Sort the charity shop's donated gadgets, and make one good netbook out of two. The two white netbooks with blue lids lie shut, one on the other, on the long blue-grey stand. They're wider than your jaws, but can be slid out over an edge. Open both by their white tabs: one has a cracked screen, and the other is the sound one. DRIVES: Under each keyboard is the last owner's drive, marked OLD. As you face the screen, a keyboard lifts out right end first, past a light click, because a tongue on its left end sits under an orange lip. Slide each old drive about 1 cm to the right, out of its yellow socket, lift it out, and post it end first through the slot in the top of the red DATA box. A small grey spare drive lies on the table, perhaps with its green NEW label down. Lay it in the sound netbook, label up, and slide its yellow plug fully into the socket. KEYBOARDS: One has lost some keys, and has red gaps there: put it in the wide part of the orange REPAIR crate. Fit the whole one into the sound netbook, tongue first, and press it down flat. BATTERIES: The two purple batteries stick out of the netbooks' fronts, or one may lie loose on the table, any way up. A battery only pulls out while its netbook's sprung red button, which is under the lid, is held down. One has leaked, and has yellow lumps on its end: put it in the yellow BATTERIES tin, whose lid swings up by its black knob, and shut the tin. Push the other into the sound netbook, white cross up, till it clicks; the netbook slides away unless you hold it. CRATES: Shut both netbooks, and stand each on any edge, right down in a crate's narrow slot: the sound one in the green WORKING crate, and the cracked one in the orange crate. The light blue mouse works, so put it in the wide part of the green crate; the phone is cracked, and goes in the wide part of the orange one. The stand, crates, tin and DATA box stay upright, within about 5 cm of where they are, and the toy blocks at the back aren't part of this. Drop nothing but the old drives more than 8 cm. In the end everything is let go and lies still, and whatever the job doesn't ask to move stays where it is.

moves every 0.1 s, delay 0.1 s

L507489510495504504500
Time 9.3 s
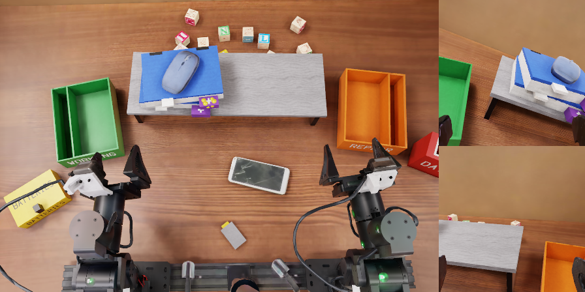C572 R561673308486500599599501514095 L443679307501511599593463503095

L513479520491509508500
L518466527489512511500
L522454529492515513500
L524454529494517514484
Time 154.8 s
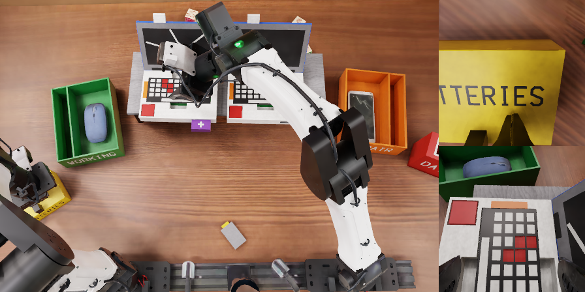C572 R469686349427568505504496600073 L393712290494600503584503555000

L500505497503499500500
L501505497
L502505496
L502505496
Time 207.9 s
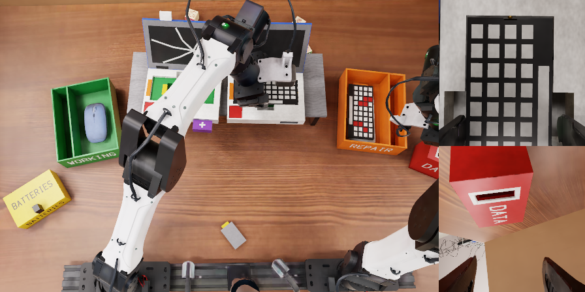C572 R624685312565574482542484589050 L523696346545589498496500400071

L500501503
L499501503
L499501503
L499501502
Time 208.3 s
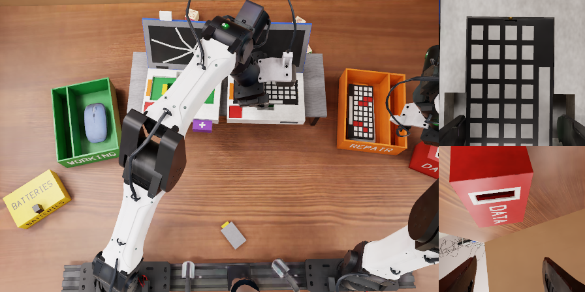C572 R624685312565574482542484589050 L523696346545589498496500400071

L499501502
L499500502
L499500502
L499501502
L499500501
L499500501500500500460
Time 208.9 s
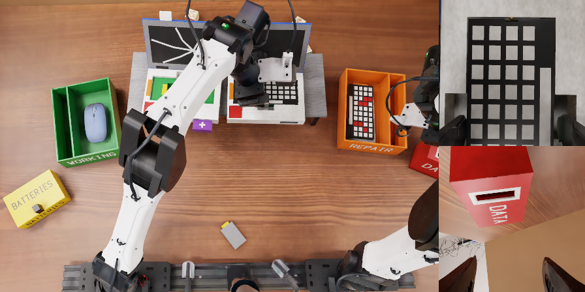C572 R624685312565574482542484589050 L523696346545589498496500400071

L499500501500500500460
L500500500499500500460
L500500499499500500460
L500500500499500500460
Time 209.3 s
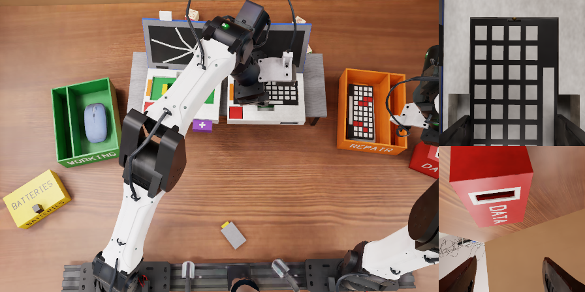C572 R624685312565574482542484589050 L523696347545589499496500400064

L500495500499500493490
L500491500499500485490
L499491498499501486490
L499492498499501490490
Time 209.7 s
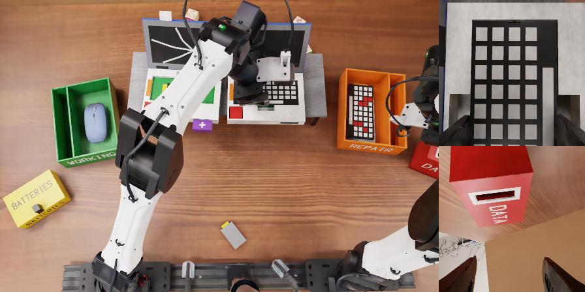C572 R624685312565574482542484589050 L524696347550586499497500400064

L499493498499501494490
L499494498500501496490
L499494498500501497490
L499494498500501497490
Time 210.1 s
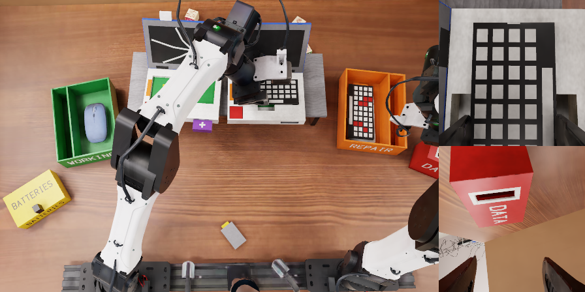C572 R624685312565574482542484589050 L524696347554584498497499400064

L499495498
L499495498
L499495498
L499496498
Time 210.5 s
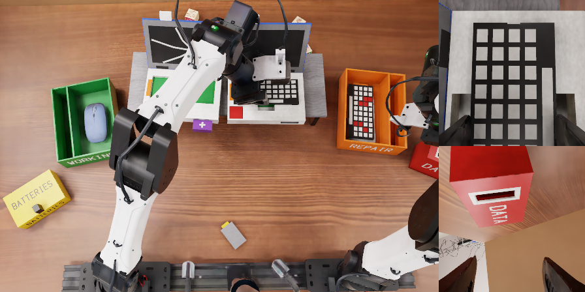C572 R624685312565574482542484589050 L524695347556583497496499400064

L499496499
L499497499
L499497499
L502498499502499499490
L504500500503498497490
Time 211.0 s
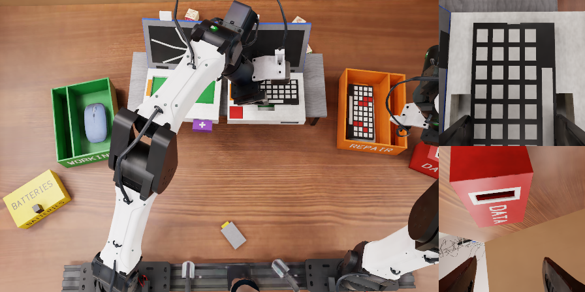C572 R624685312565574482542484589050 L524695347556583497495500400064

L504501500502498498490
L507501500
L510502500
L513502500
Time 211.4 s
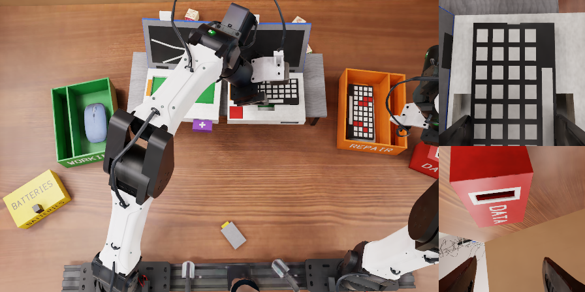C572 R624685312565574482542484589050 L524695347558582500496503400064

L512502501
L512501501
L512501501
L511502502
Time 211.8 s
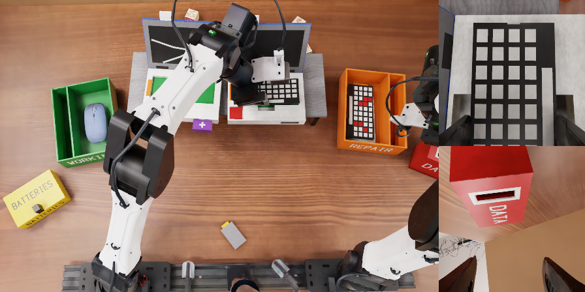C572 R624685312565574482542484589050 L524695346558582500497502400064

L511502502
L511501502
L510501502
L506501503
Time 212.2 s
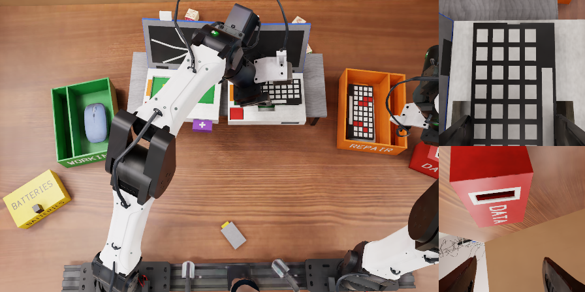C572 R624685312565574482542484589050 L526695346558581500497502400064

L502501503
L499502504
L499502503
L498501503
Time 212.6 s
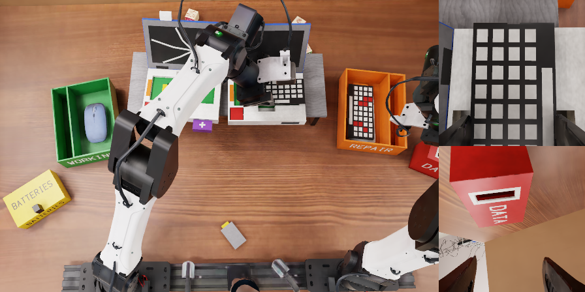C572 R624685312565574482542484589050 L527695346558581500498502400064

L498502502
L498501502
L498502502
L498502502
L499501501
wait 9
R485498505501498505500 L499495500501500499490
R471495510502496510500 L499489500502500498490
R463492517504495514500 L499484499503500498490
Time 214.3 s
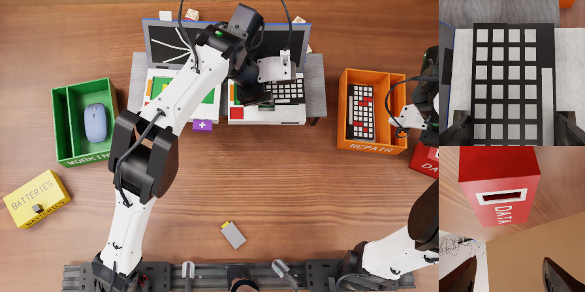C572 R621686311564575481541489591050 L527695347558581501497503400064

R460488524509496515500 L497473497504500496490
R459487526510496516500 L495462496505500495490
R458489524509497517500 L493453495506500494490
R458490524509497518500 L480448496505500495490
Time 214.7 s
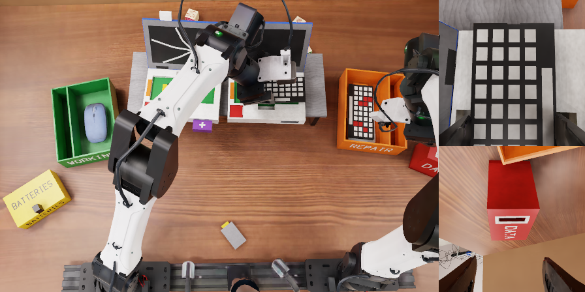C572 R609683315554583485535493593050 L527694347559581502496506400064

R457492524508497519500 L466447496504500497490
R457494523507496519500 L459451497502499498490
R455497524506496519500 L459454500504500497490
R453500524505496519500 L461454499505501496490
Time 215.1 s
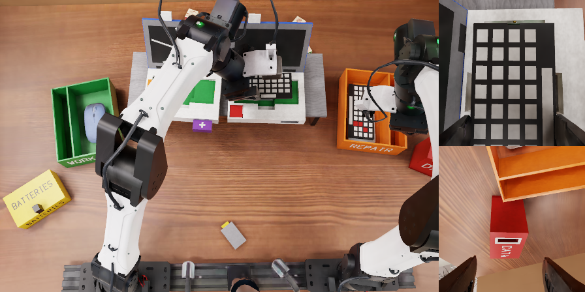C572 R596679320540591493531493595050 L517688348557582502496505400064

R451502524504496519500 L462455497505502496490
R451504523503496520500 L461458497505502497490
R450504523503496521500 L460461497505503496490
R451504522503496520500 L462464497505503496490
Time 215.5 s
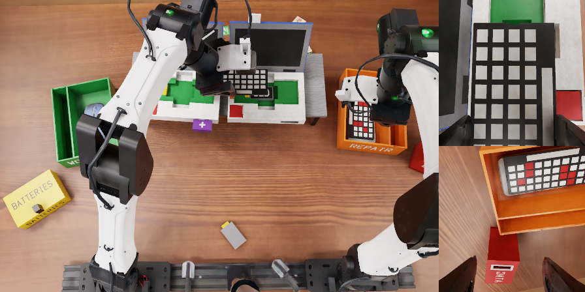C572 R583678326526597499525494597050 L503685349554584501495504400064

R450504522503496520500 L462471497506503496490
R449504522502496521500 L464477496506503497490
R450503522502496521500 L465483492504502497490
R450504522502496521500 L466492489502502498490
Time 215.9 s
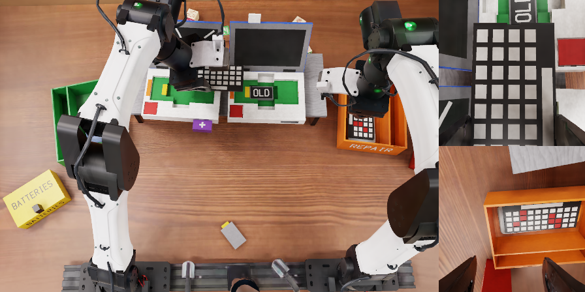C572 R569679330509600503519496598050 L489685351552585503493507400064

R448504522502496521500 L466498488501502499490
R448505523502496521500 L467500489
R447507524503495521500 L478492490
R447508523503495522500 L490485492503501498490
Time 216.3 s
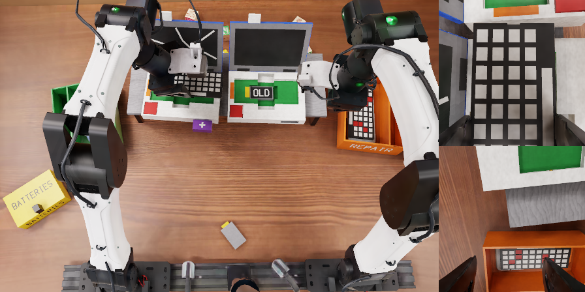C572 R556680334492600504514497599050 L478691350551586500491506401064

R451508521502495521500 L499480492503500498490
R451509520501495521500 L502479492502500497490
R450511520501495521500 L502479492502499497490
R451510519501495520500 L502479492501499497490
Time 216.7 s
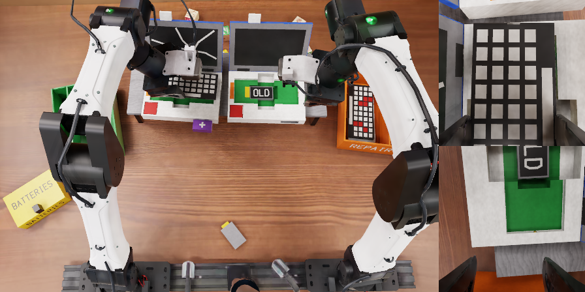C572 R543683340475597507508495600050 L476691350550587501490507401064

R462508513499497516500 L502481492501499497490
R468507511498497514500 L503486495501499497490
R471507512499498513500 L502493495499499497490
R471506513500498513500 L502499497498499498490
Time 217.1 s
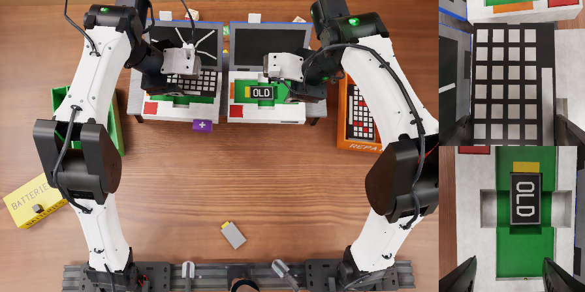C572 R533686343464593506504495600050 L476686349551586504490511401064

R473505511500498512500 L501502498
R477505509499498511500
R480507508498499509500 L499502500
R481508507498499508500
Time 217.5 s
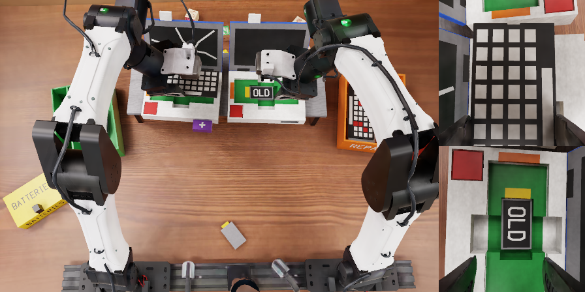C572 R528686345457590507502493600050 L477686349553585503490510401064

R481507508498499508500
R482507507498499508500
R483507507498499508500
R486506506498500507500
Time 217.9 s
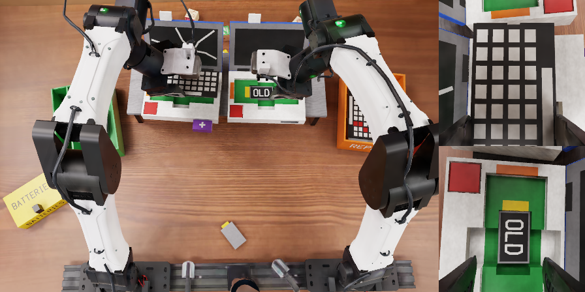C572 R525687346453588507501492600050 L477686349553585503490509401064

R489505505497500506500
R490506504497500505500
R491506505497500505500
R491505505498500505500
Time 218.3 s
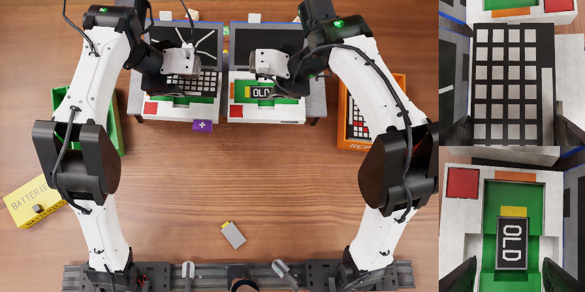C572 R524687346452587507500492600050 L477686349553585503490509401064

R491505505498500504500
R493503505499500504500
R495499504
R497496504
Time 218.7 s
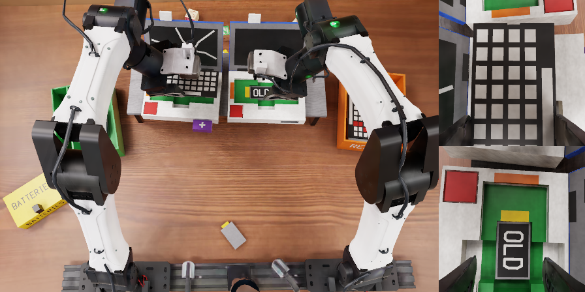C572 R522689346449586504501495600050 L476686349553585503490509401064

R498496503
R500498502
hold
hold
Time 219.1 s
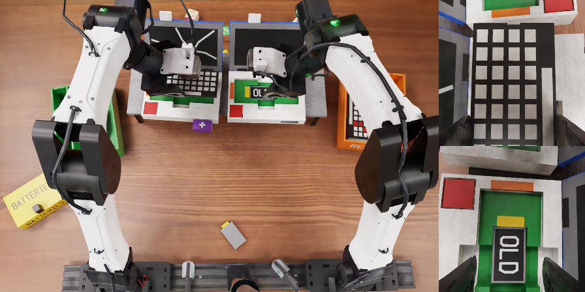C572 R521688347448585505501494600050 L476686349553585503491509401064

hold
L500507500498500500490
L500514501497499500490
L501517501496499500490
L501518499495499499490
L501517499495500499490
L501513499496500499490
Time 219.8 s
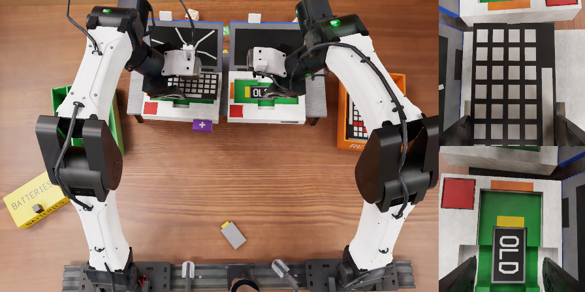C572 R521688347448585505501494600050 L476690349552585500491505401064

L501511499497500499490
L502509499
L502510499497500499490
L502513499496500499490
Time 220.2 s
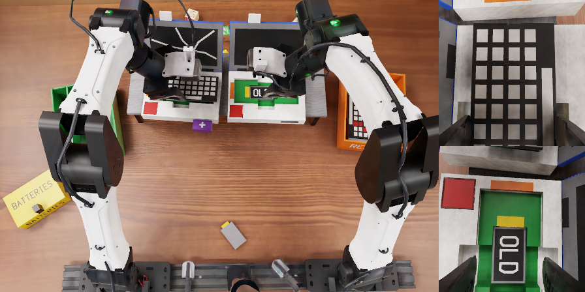C572 R521688347448585505501494600050 L476692349552585498491503400064

L502512499497500499490
L501507500
L501502499
L501503499
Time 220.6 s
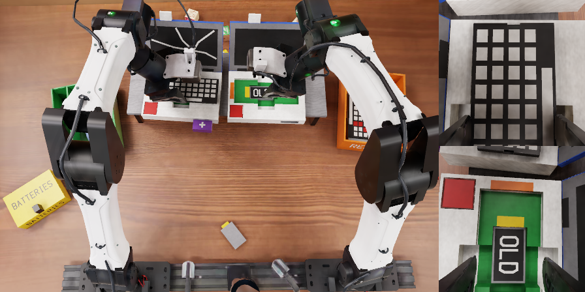C572 R521688347448585505501494600050 L476695349553585496491500400064

L501503499
L501503499
L501503499
L501503499
L501503498
L501503498
L501503498
L501503498499501500514
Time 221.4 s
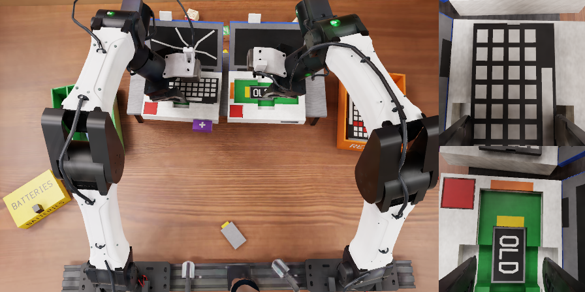C572 R521688347448585505501494600050 L476695349553585496492500400064

L501503498499501500509
L501503498499501500507
L501502500
hold
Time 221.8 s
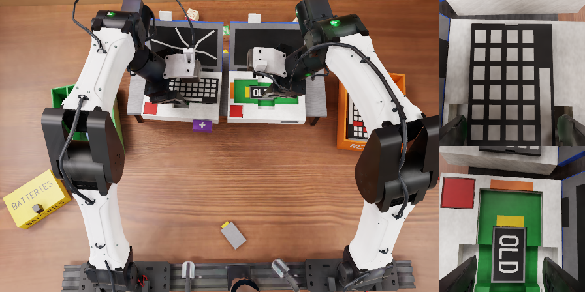C572 R521688347448585505501494600050 L476695348554584496492500400072

hold
hold
R500506500498500499500 L500489501504500499500
R500511500497501499500 L499479501506500499500
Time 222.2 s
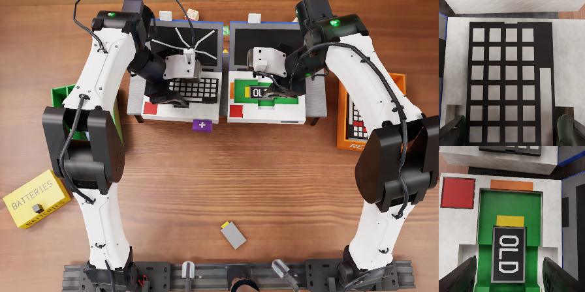C572 R521688347448585505501494600050 L476696348554584495492499400072

R500512501497501499500 L499478501506500499500
R499511500497501500500 L499471501507499498500
R499511500496501500500 L498466501509499498500
R499511499496501500500 L498463501510499498500
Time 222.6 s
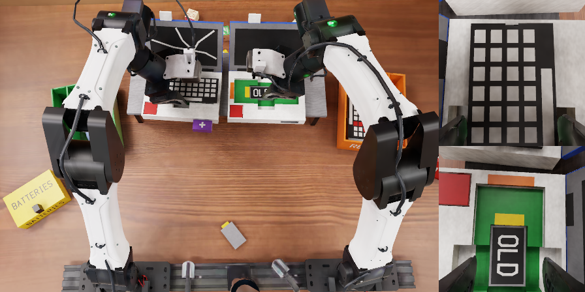C572 R521691348449586504501496600050 L477695349554584496492500400072

R499510499496501500500 L497464501509499498500
R499506499497501500500 L496470500508499499500
R499506500497501500500 L496477500506499499500
R499508500497501500500 L497479500505499499500
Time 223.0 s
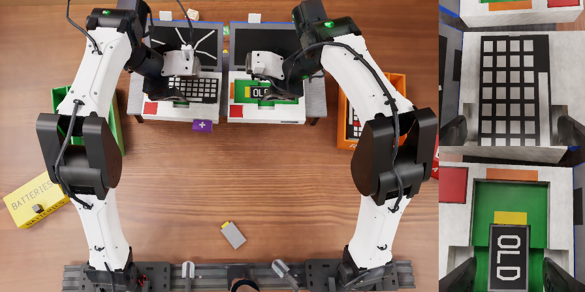C572 R521694348449586502501498600050 L477690349555583500492505400072

R499509500496501501500 L497480500505499499500
R499509500497502501500 L497480500505499500500
R498505500497502501500 L497480500505499500500
R498503499 L497482500505499500500
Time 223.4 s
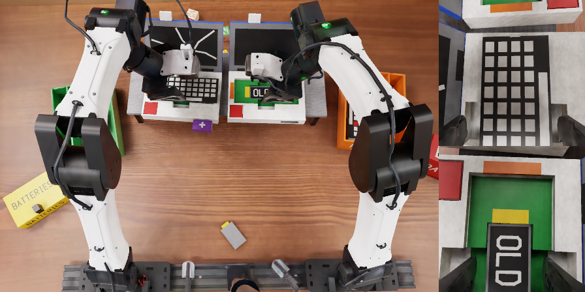C572 R521697348449586500501500600050 L476689349555583501492507401072

R498503498 L498489500
R499502498 L499497499
R499501498 L500503499
R499501498 L500504500
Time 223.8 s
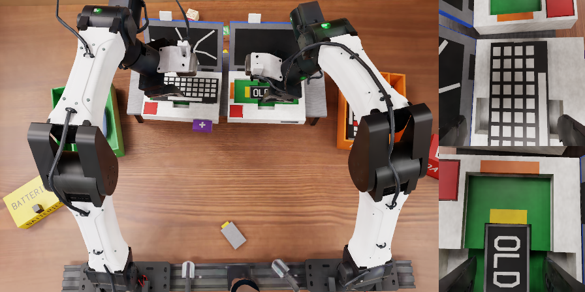C572 R521697348449586500502501600050 L476684349556583505492511401072

R498500499 L500502501
R498500499 L500502501
L500502501
R499498500 L500502500
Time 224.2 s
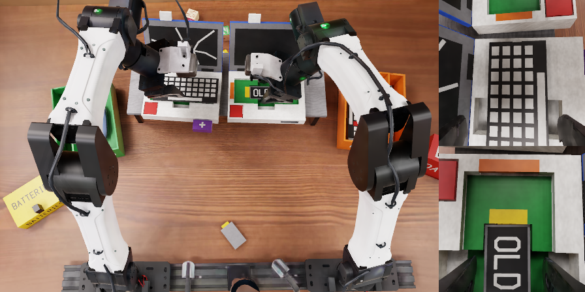C572 R521698348449586499503502600050 L476684349556583505492510401072

R499498500 L500502500
L500502500
hold
hold
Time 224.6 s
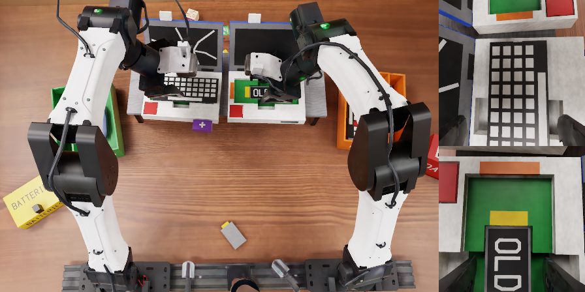C572 R521698348449586499503503600050 L476685349556583505493511401072

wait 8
R500499501501499500460
R500499501501499500460
R500500500501499500468
R500500501501500500468
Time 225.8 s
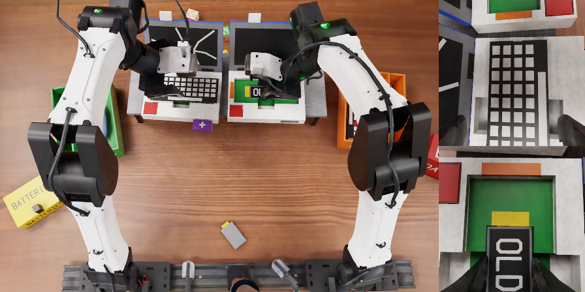C572 R521698348449586499503503600033 L476685349555583505493511401072

R501500500500500500468
R503498499500500495490
R506496500500499490490
R507494502501500484490
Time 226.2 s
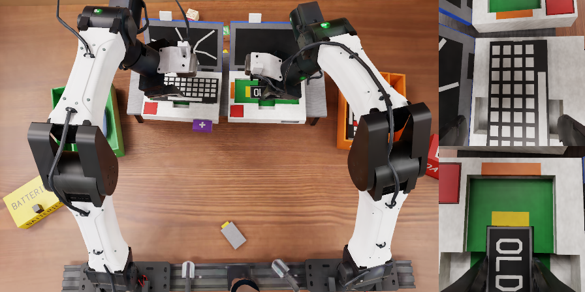C572 R522697347450587498503504600033 L476685349555583505493511401072

R504493503502499480490
R502497503502499485490
R502500504502500490490
R503502503501502495490
